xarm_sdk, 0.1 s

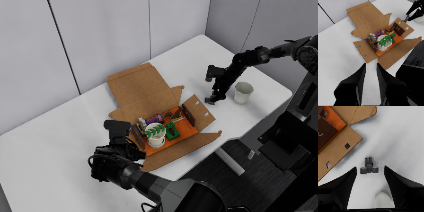R 326 -240 54, 28 21 -94, 59 -80 0, 71. L 267 245 171, 45 -46 -77, -72 -70 0, 26. Camera -128 424 879, 51 -40 -76, -62 -79 0
right.set_servo_cartesian([326.1, -240.3, 54.0, 179.9, -20.7, 36.5])
right.set_gripper_position(608)
left.set_servo_cartesian([266.6, 244.5, 170.5, 179.9, -39.9, -45.8])
left.set_gripper_position(221)

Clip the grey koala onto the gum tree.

right.set_servo_cartesian([325.1, -237.3, 51.9, 180.8, -20.6, 36.2])
right.set_gripper_position(614)
left.set_servo_cartesian([266.5, 244.5, 170.5, 180.0, -39.9, -45.8])
